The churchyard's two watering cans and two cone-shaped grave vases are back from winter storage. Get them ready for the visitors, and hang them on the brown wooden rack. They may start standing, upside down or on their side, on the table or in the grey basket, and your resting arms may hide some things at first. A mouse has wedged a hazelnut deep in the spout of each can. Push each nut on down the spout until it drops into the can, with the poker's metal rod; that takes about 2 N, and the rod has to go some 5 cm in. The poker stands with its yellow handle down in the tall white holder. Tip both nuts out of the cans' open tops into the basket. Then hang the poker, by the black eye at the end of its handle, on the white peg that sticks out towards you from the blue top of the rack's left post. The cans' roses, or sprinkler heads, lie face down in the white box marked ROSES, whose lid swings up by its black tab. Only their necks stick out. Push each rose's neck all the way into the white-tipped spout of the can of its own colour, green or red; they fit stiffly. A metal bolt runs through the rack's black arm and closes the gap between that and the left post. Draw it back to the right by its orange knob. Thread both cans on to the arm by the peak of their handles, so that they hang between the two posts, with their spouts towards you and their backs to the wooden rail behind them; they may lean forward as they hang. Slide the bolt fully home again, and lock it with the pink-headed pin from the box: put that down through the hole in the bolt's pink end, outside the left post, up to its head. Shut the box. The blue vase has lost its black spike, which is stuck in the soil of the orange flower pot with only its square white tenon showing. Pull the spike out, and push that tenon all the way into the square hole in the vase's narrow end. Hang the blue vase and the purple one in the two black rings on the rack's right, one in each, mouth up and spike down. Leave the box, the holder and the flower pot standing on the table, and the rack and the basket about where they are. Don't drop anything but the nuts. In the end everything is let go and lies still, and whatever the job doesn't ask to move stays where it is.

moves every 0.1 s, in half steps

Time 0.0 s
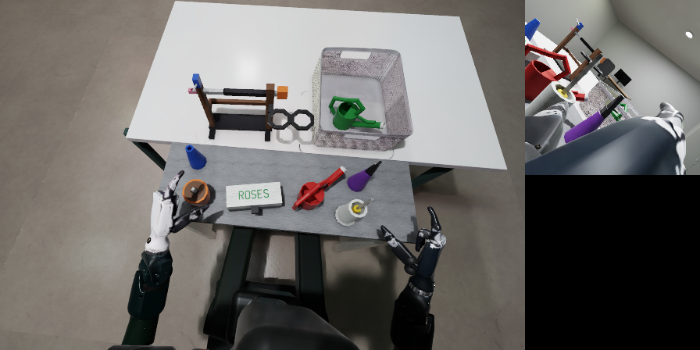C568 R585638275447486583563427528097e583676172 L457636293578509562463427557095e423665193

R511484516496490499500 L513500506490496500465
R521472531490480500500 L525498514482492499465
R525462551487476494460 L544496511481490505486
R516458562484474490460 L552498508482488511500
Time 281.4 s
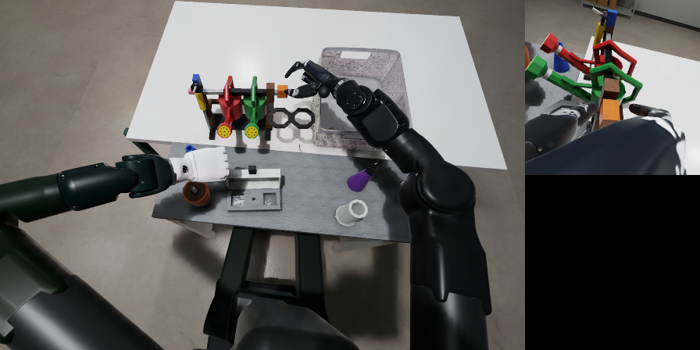C568 R516623366415550516506478597037e578600281 L468642308496596528598498521014e393579263

L426444545500472498491
L407430564504464497491
L410426570506462499491
L417428573504460501491
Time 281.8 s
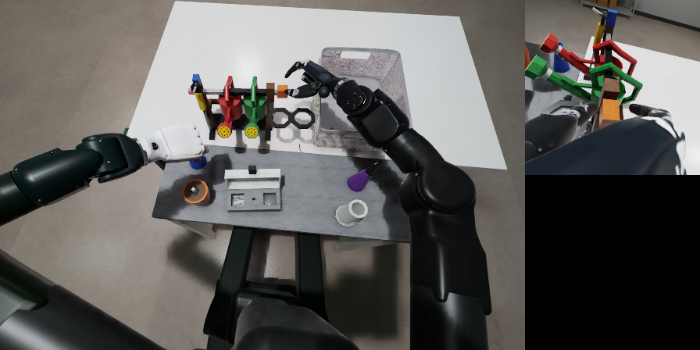C568 R516623366415550516506478597037e578600281 L453632319491596525590497543014e390574257

L425430575504460501491
L447438574506464499491
L462446567506468499491
L479458554504474499491
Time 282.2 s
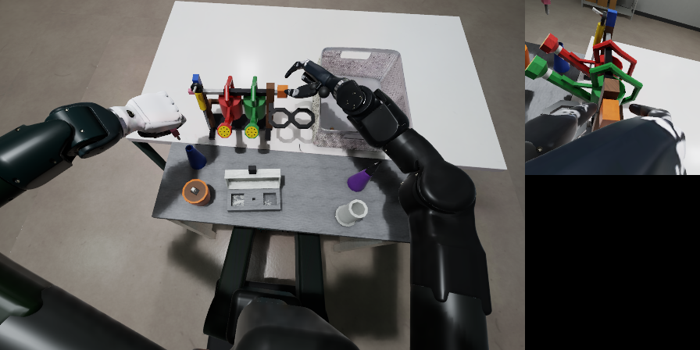C568 R516623366415550516506478597037e578600281 L441622331484596523577497564014e391571257

L489464557504472499491
L493466566504468499491
L500472549502478498491
L510474549501476496491
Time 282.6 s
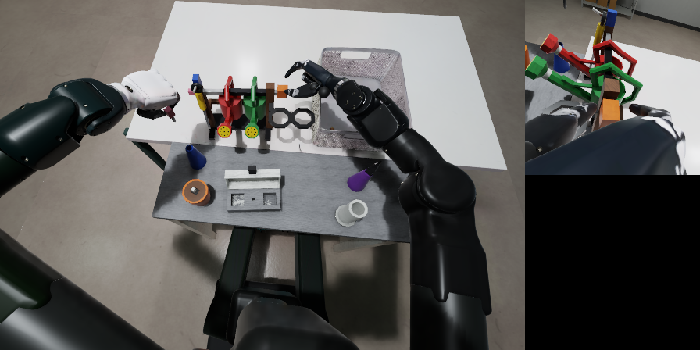C568 R516623366415550516506478597037e578600281 L439618342481596520563496578014e396570263

L508476562499466496491
L518478572499464496491
L530482570497464494491
L537488563495466495491e568512566
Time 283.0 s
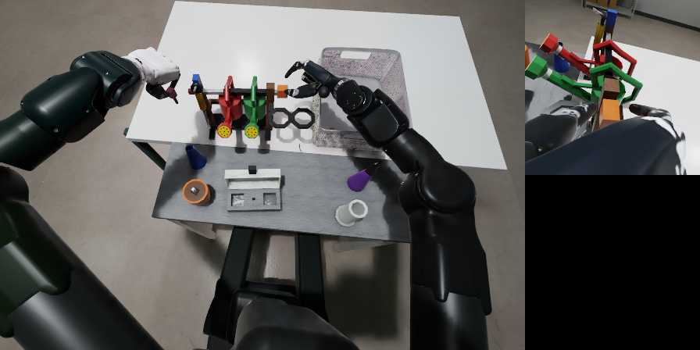C568 R516623366415550516506478597037e578600281 L440615353479597514542496590014e404570272

L537492555495472497491e564514558
L533496539499484496491
L527504528500488498491
L520504523498488498491
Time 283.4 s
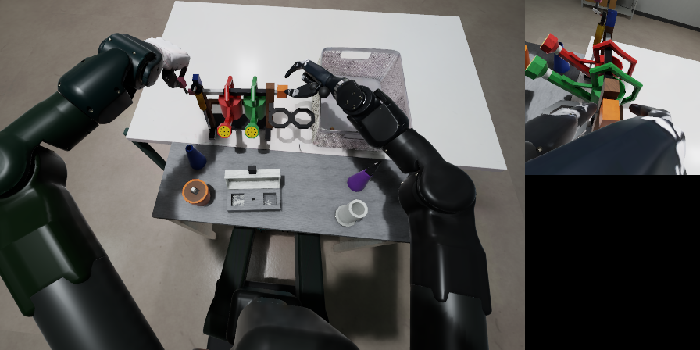C568 R516623366415550516506478597037e578600281 L445615361480598507527498596014e414572281

L518504521498490498491
L517502517500494500491
L508504513
L506506509500496500491
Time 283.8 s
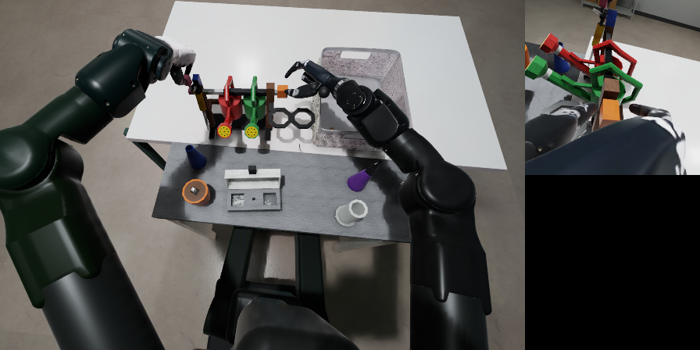C568 R516623366415550516506478597037e578600281 L448616364480598506524499597014e419573284

L504508510
L504510512
L504510513e508522509
L506508511e505522507
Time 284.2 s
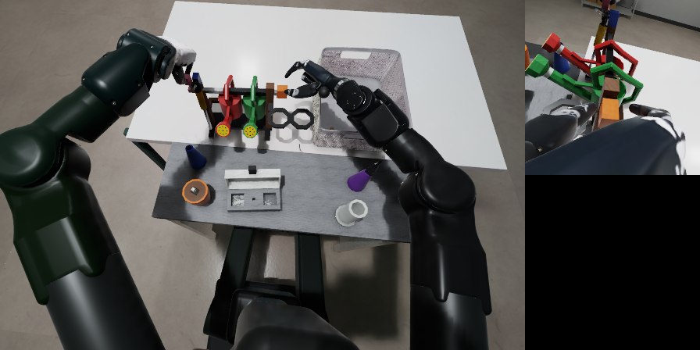C568 R516623366415550516506478597037e578600281 L448618365479598505522499598014e420575285

L507506505
L507504503
L505504503
L505502503
L507502503
L507502503
L507502503
L506502501
L501508506502500498491
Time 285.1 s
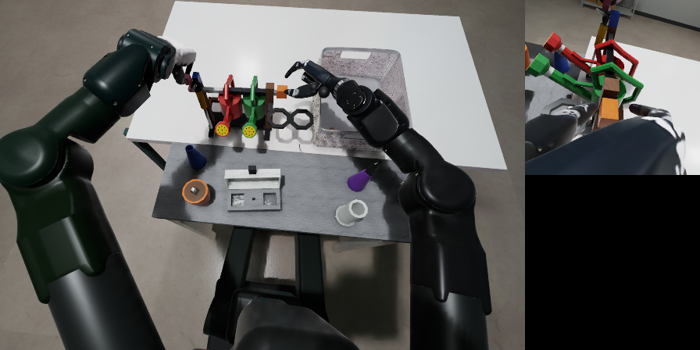C568 R516623366415550516506478597037e578600281 L448618365480598505521499598014e420576285

L496512511503500495491
L496512511
L495514509
L494516511500500498491
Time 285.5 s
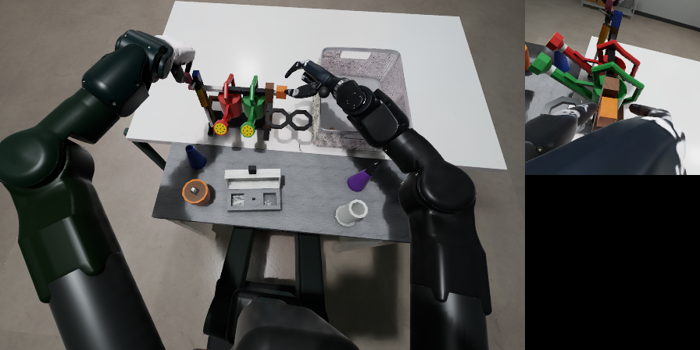C568 R516623366415550516506478597037e578600281 L447618367482598507521497598014e420577286

L492518511
L492522511
L492524511
L493526507
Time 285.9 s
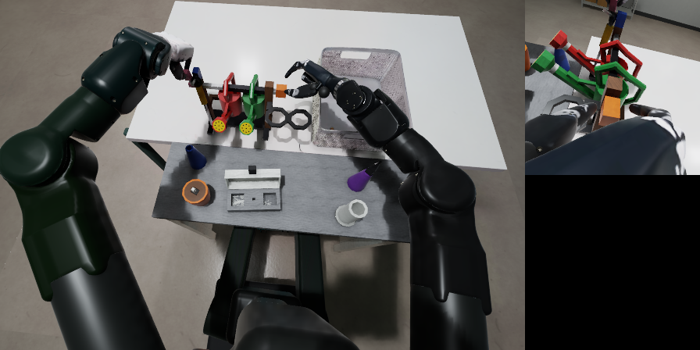C568 R516623366415550516506478597037e578600281 L447618369484598508521495598014e420578286

L494526501e501522504
L495526497e498522502
L504512497
L504504499
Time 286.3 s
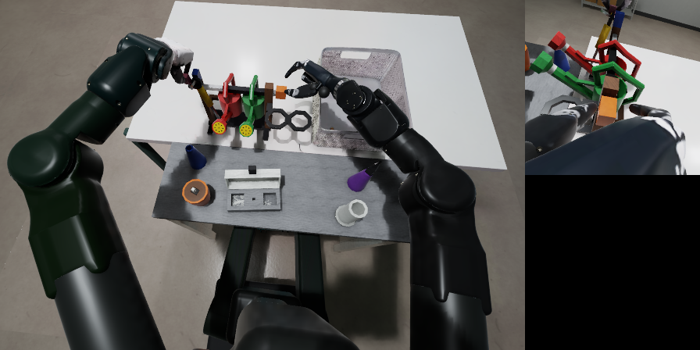C568 R516623366415550516506478597037e578600281 L445621370483598507520497598014e420581287

hold
hold
hold
hold
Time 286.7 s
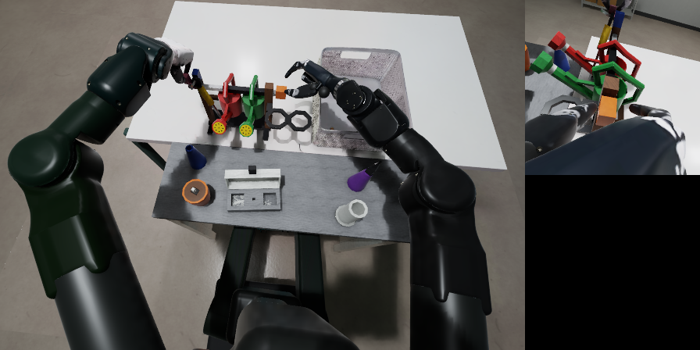C568 R516623366415550516506478597038e578600281 L445621370483598507520497598014e420581287

hold
hold
hold
hold
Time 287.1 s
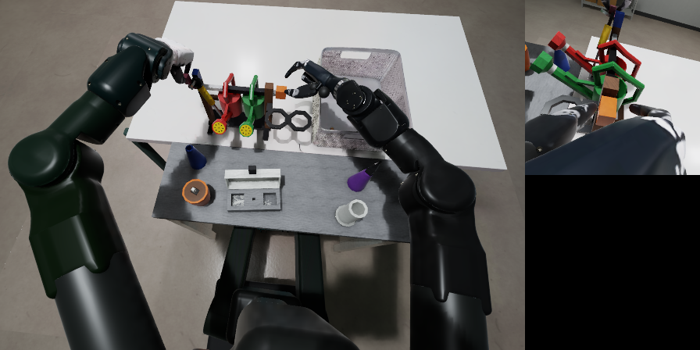C568 R516623366415550516506478597038e578600281 L445622370483598507521497598014e421581287

hold
hold
L501502504
L497506509
L498508512
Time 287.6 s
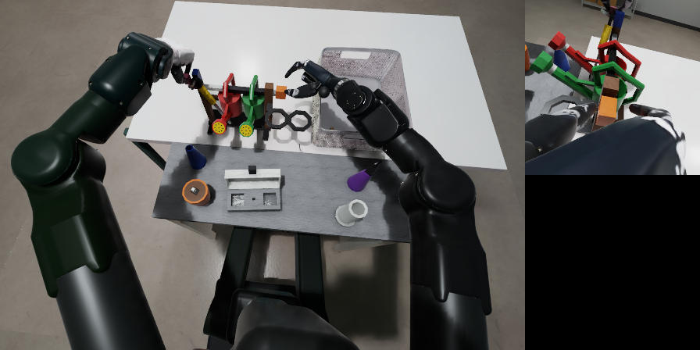C568 R516623366415550516506478597038e578600281 L445622370483598506521498598014e421581287

L496508513
L497504509
L497500505
L496498503
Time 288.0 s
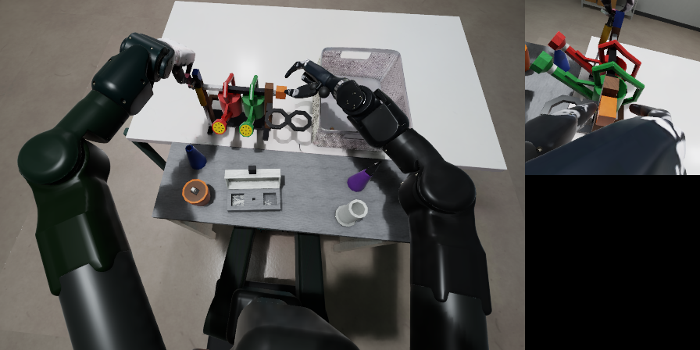C568 R516623366415550516506478597038e578600281 L445623371483598506521498598014e422582288

L496498503
L496498503
L496498503
L496498503
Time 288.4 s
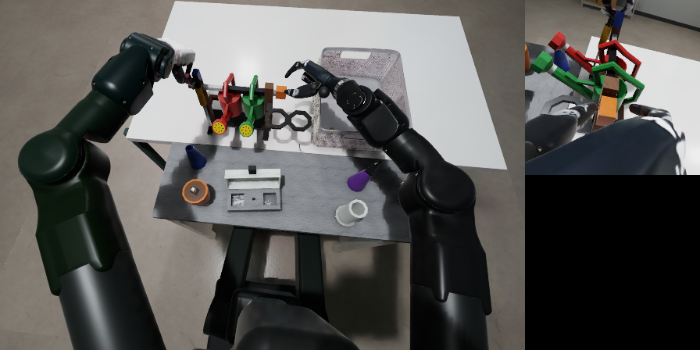C568 R516623366415550516506478597038e578600281 L445623371483598506521498598014e422582288

L496498503
hold
hold
hold
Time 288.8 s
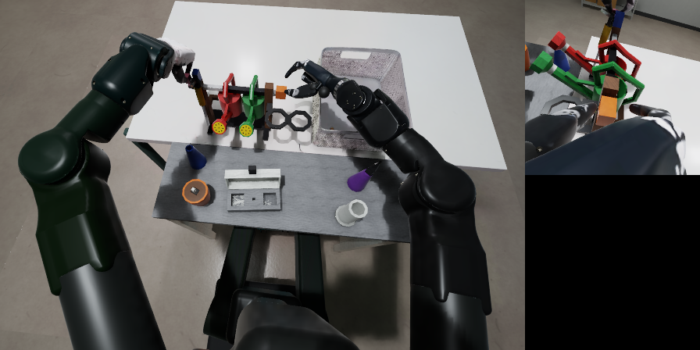C568 R516623366415550516506478597038e578600281 L445623372483598506521498598014e422582288

hold
L494500503
L493502507
L491504510
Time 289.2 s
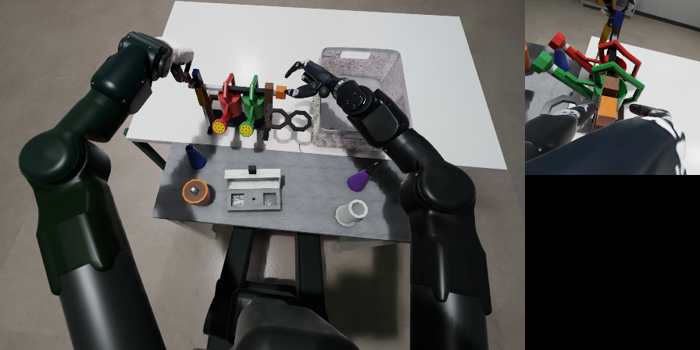C568 R516623366415550516506478597038e578600281 L444623372483598506521498598014e423582288

L493506509
L495504509
L497502507
L499500504
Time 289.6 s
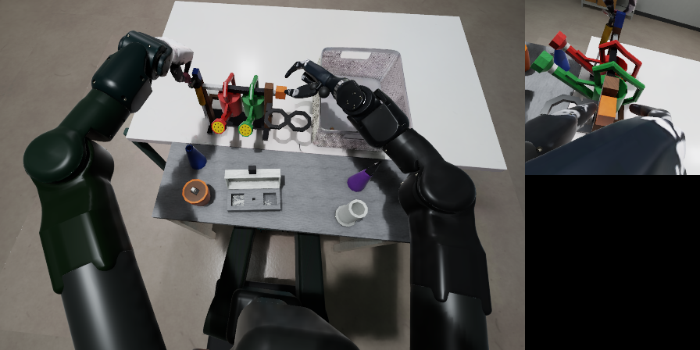C568 R516623366415550516506478597038e578600281 L444624373483598506521498598014e423582288

hold
hold
hold
hold
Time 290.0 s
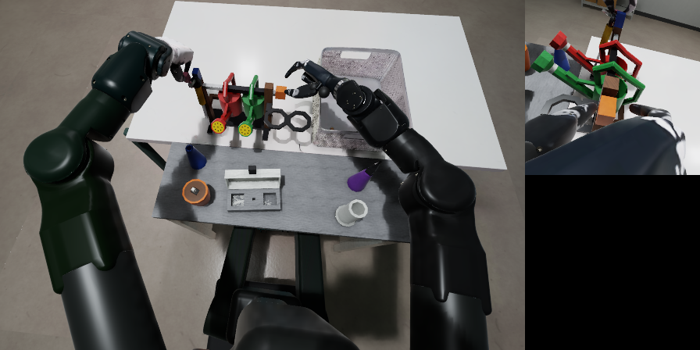C568 R516623366415550516506478597038e578600281 L444624373483598506521498598014e423582288

hold
L498490498
L497480496
L504482499
L508486501
L511490502
L509492503
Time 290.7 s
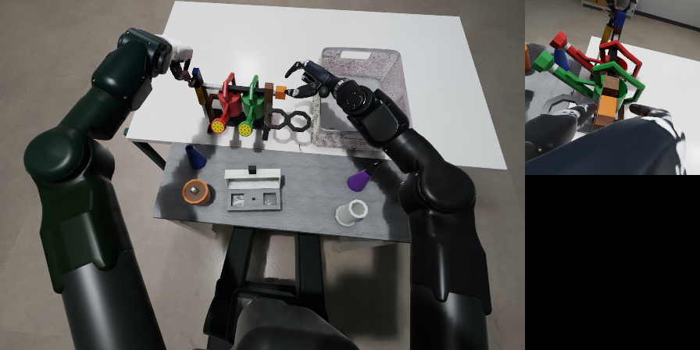C568 R516623366415550516506478597038e578600281 L444623374483598506520498598014e424582289

L508494501
L508494499
L506494499
L506494499
L506494499
L506494499
L506494499
L506496499
L506496499
L504496497
L504496497
L504498499
L502496500
L504498497
L504498497
L502498498
hold
L504498497
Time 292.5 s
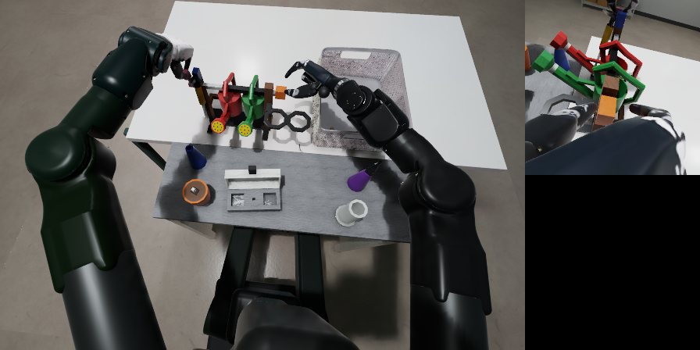C568 R516623366415550516506478597038e578600281 L444622374483598506521498598014e425581289

L502498498
hold
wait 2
L499500504
L498502511
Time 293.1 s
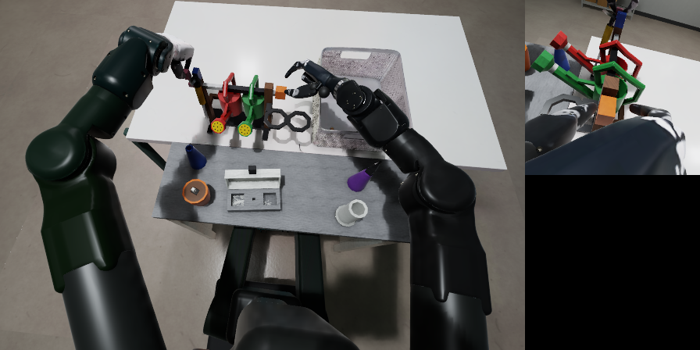C568 R516623366415550516506478597038e578600281 L444622374483598506521498598014e425581289

L500504512
L502506512
L501506506
hold
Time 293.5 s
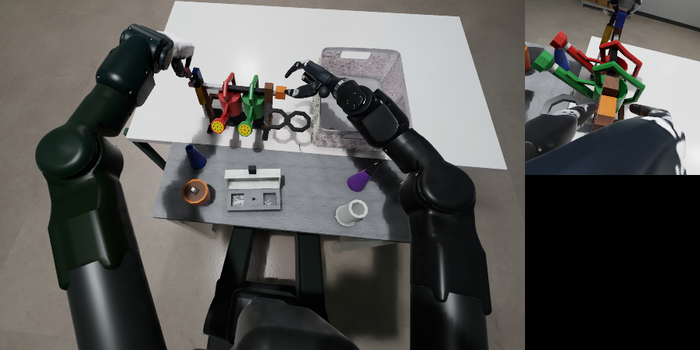C568 R516623366415550516506478597038e578600281 L445623376483598506521498598014e428582290

hold
hold
L499504504
L497508509
L497508507
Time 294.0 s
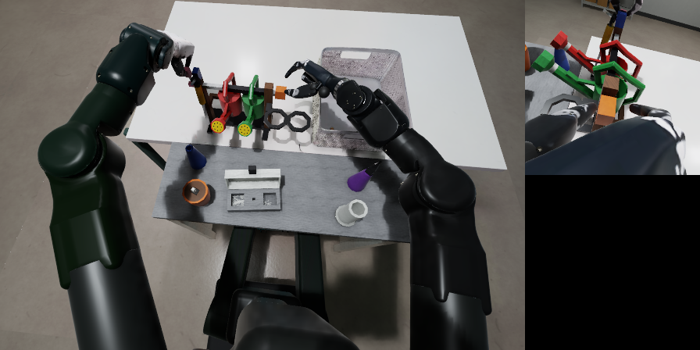C568 R516623366415550516506478597038e578600281 L445623377483598506521498598014e428582290

L499506504
L498504502
L498504502
L498504502
L498504502
hold
L498504502
L500504502
L500506500
L498508498
L493510497
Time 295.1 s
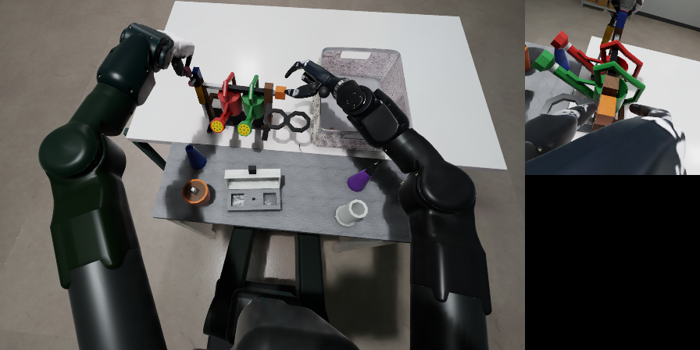C568 R516623366415550516506478597038e578600281 L445623377483598506521497598014e428582290

L495512497
L497512494
L498510498
L498506500
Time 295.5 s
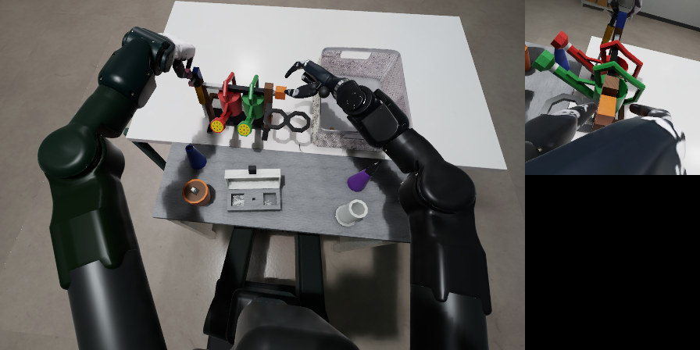C568 R516623366415550516506478597038e578600281 L445624377483598507522497598014e428583290

L498504500
L498504500
hold
hold
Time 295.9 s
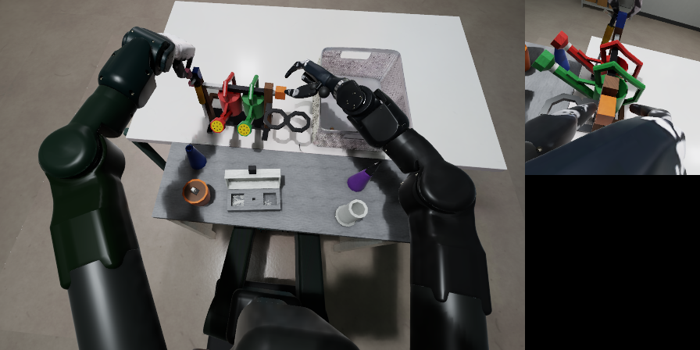C568 R516623366415550516506478597038e578600281 L445624377483598507521497598014e428583290

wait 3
L500502498499500506491
L500502498498500511491
L500508498499500508491
L496512499
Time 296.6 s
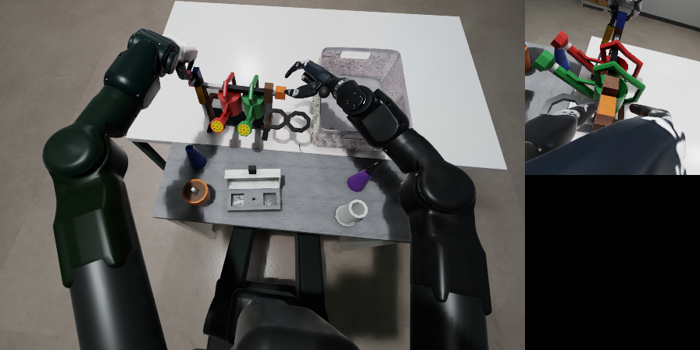C568 R516623366415550516506478597038e578600281 L445625377479598506522499598014e429583291

L496508499
L496508499
L494510501
L494508499
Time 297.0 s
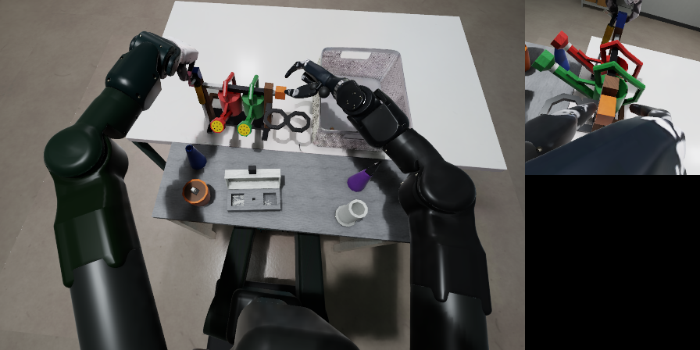C568 R516623366415550516506478597038e578600281 L445627377479598506522498597014e429584291

L496504499
L496502499
L496500501
L494500501
L496500499
L496500499
L496500501
L494500501
L496500499
L494500499
L496500501
L496500501
L496500501
L496500499
L494500499
L494500501
L494500501
L496500501
L496500499
L494500499
L496500501
L494500501
L496500499
L496500499
L495500497
L495500493
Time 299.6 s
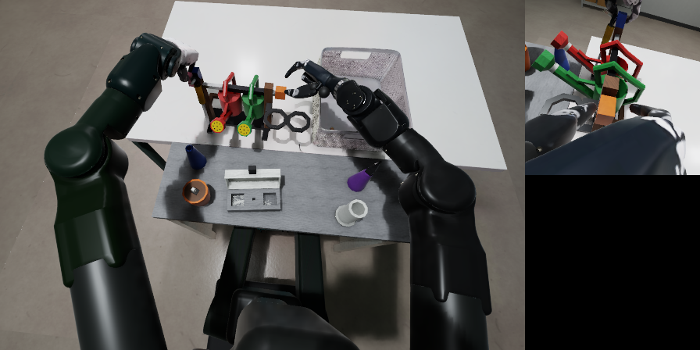C568 R516623366415550516506478597038e578600281 L445627376479598506522498598014e428584291

L494500487
L493500483
L493500481
L493502481
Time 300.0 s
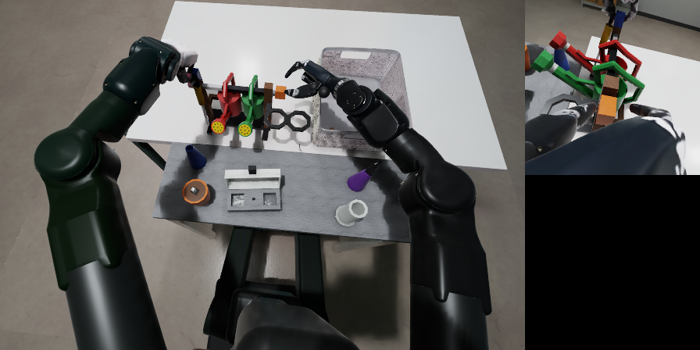C568 R516623366415550516506478597038e578600281 L445627375479597508522497597014e425584289

L493504481
L492504479
L494506479
L495506481
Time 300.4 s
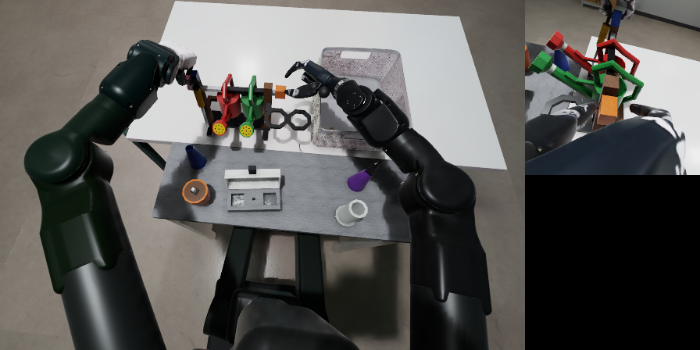C568 R516623366415550516506478597038e578600281 L445626373479597509522496597014e423583288

L495506483
L495506483
L495508485
L496508488e496510499
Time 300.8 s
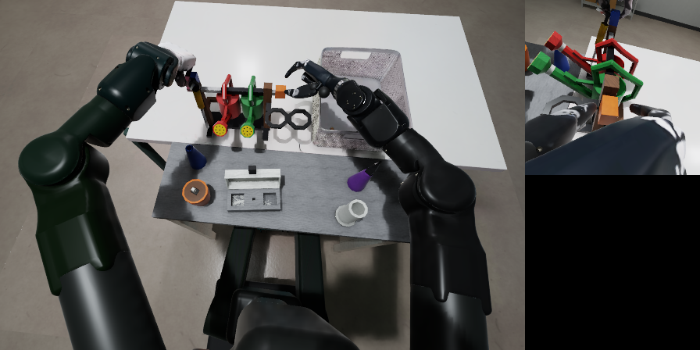C568 R516623366415550516506478597038e578600281 L444626371479597509522496598014e421583287

L496508490
L498510490
L498508490
L497508492
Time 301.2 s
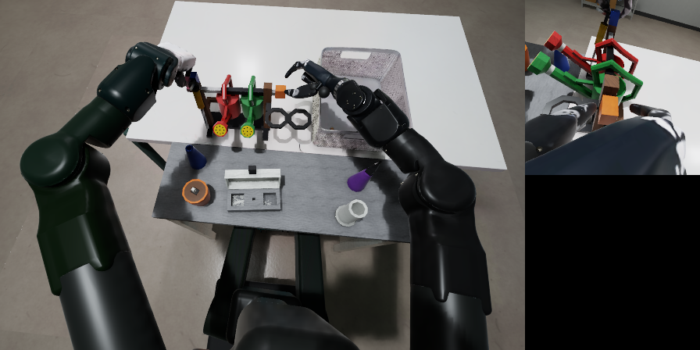C568 R516624366415550516506478597038e578600281 L444626371479597509521496598014e421584287

L497508492
L499508492
L499508492
L497508492
L497508492
L497508492
L497506492
L496508490
L496508490
L497508492
L497508492
L497508492
L497508492
L499508492
L499508492
L497506492
L497506494
L499506494
L496506499
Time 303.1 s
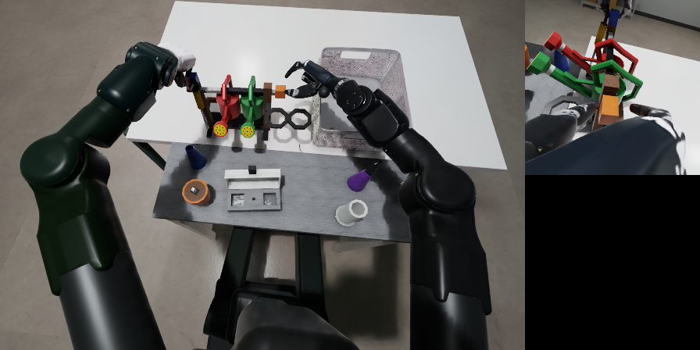C568 R516623366415550516506478597038e578600281 L444626371479597508522496598014e421584287

L494506501
L494508501
L492508499
L492508499
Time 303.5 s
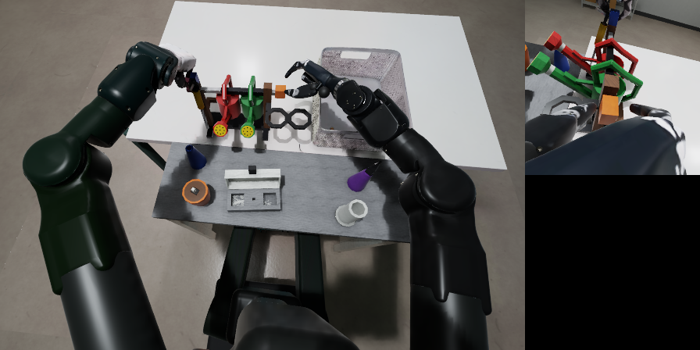C568 R516623366415550516506478597038e578600281 L444627371479597507522498597014e421585288

L492510499
L492508499
L492506499
L494504499
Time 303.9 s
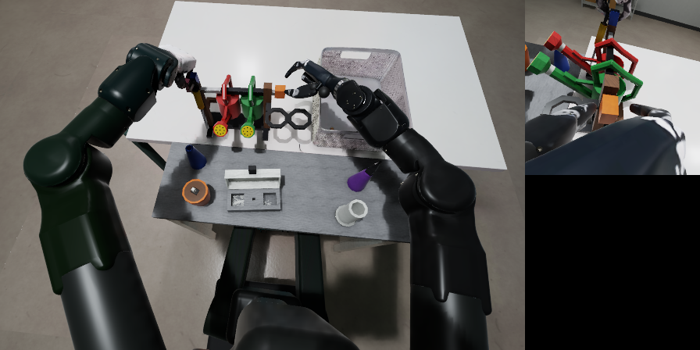C568 R516623366415550516506478597039e578600281 L444628371479597507522498597014e421585288

L494502499
L492502499
L494502499
L494502499
L494502499
L494502499
L494502499
L494502501
L494502501
L494502499
L494502501
L496502501
L496502501
L494502501
L494502501
L496502501
L496502501
L496502501
L496502501
L494502501
L496502501
hold
L496502499498500502529
L496502499498500502529
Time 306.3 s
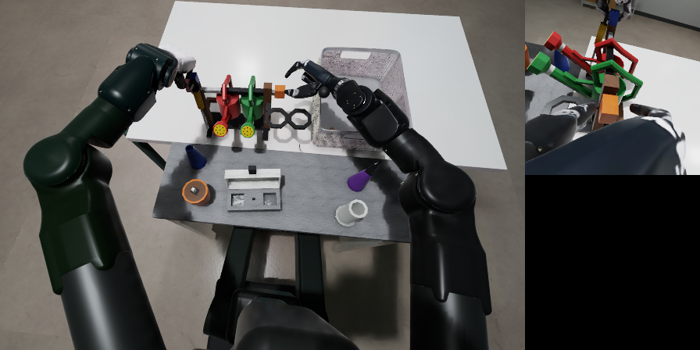C568 R516623366415550516506478597039e578600281 L443629371478597506522499598022e421585288

L496502499500500502517
L507494503502502500505
L509490505
L509490505
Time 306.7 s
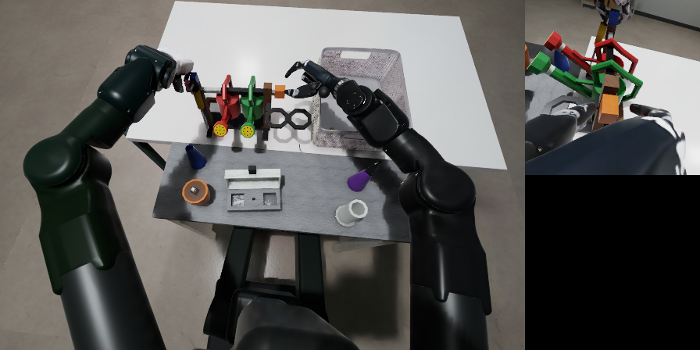C568 R516624366415550516506478597039e578600281 L442629371478597505521500598030e421585287

L511490504
L507476505
L501462506
L495446507
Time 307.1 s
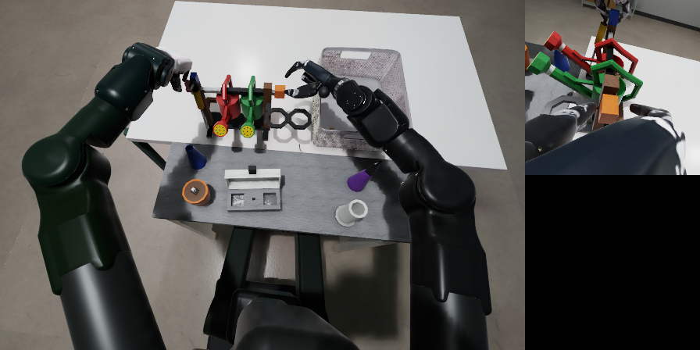C568 R516624366415550516506478597039e578600281 L441629370477597504521501598030e421585287

L493434509
R497494470500488498519 L499448508
R494490440499478494519 L507468507
R501492455501484494511 L513484504
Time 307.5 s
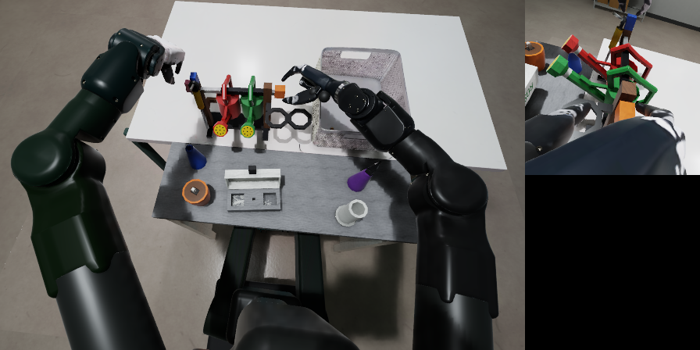C568 R515623360414551509497478598053e583599280 L438622371476597504521501598030e421581287

R503494457501484494500 L514488502
R495498442499478492500e531470489 L512488502
R492498438499476492500e529468489 L512488502
R492496438500472490500 L511486504
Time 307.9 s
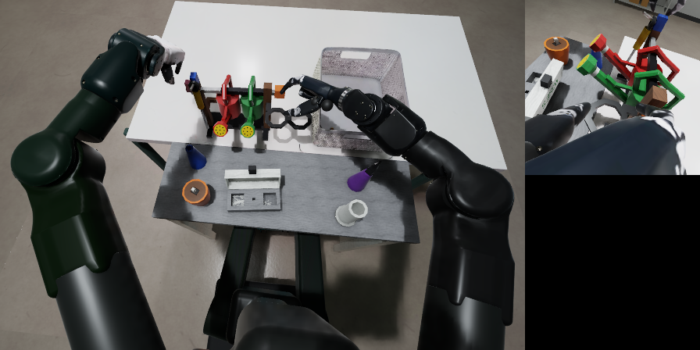C568 R514624350417556497483481597053e588595278 L438622371476597504521501598030e421581287

R487500431500468490500 L511488504
R489504447501474492500 L512488502
R487512447499472492500 L514488502
R486522439498466488500 L513488504
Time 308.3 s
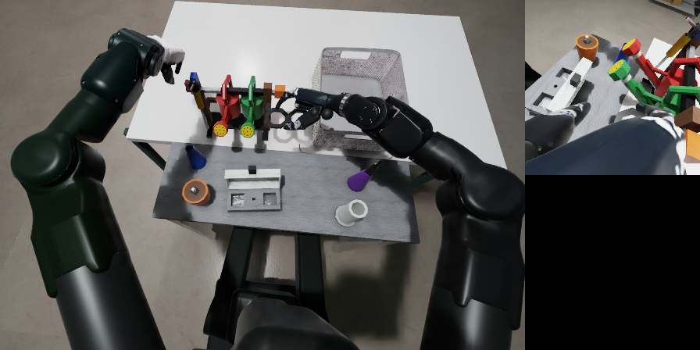C568 R512626339423561480464484592053e590593277 L438622371476597504521501598030e421581287

R487516458501476492500 L513488504
R485520460501476492500 L513488504
R479530447498466488500 L515488504
R483522460498476490500 L514488502
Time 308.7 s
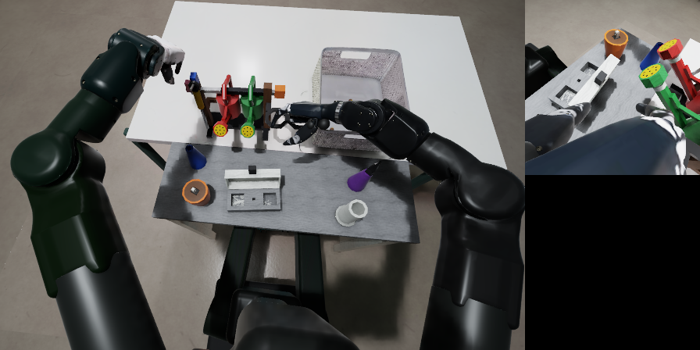C568 R510631330433566467448489585053e589593277 L438622371476597504521501598030e421581287

R476526463498476490500 L512488502
R472536454498468488500 L513488504
R474530464498474490500 L511486504
R468534465498476490500 L513488504
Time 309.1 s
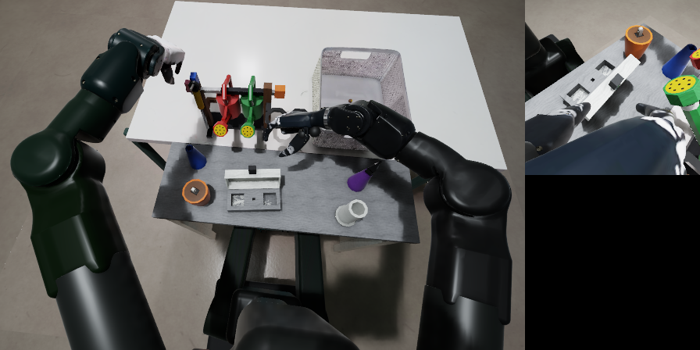C568 R507637324444570457435495576053e584594279 L438622371476597504521501598030e421581287

R468540463500472488500e463526512 L515488504e502506502
R470534464498476490500e467528509 L515488504e502508502
R469530471497482494500 L515490504
R476532478499484494500 L514496502
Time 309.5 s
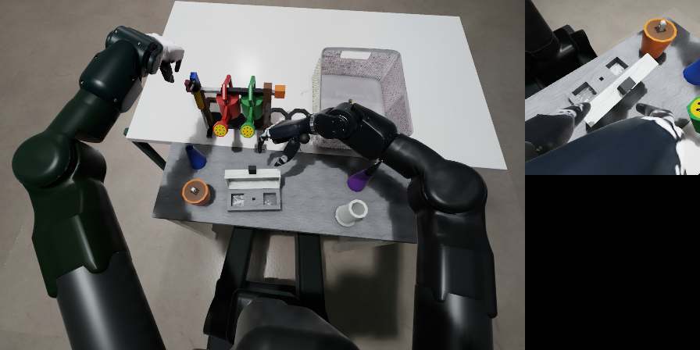C568 R503643319455574450426500567053e579597280 L438621371477597505520500598030e421582287

R477530482499484494500 L512494502
R481524483497488496500 L512492502
R486522486500492498500e488526502 L512492502
R492520489500494500500e498528500 L513492504
